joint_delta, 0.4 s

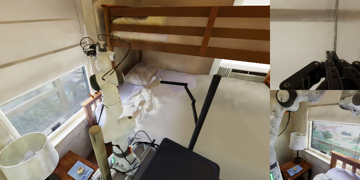R joints -20 16 -19 -80 102 129 81, 735 -362 935, 98 19 1, 19 -98 1, 5. Camera -412 395 1276, 49 -69 -53, -82 -58 0

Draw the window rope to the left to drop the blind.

R496507498505491500513495
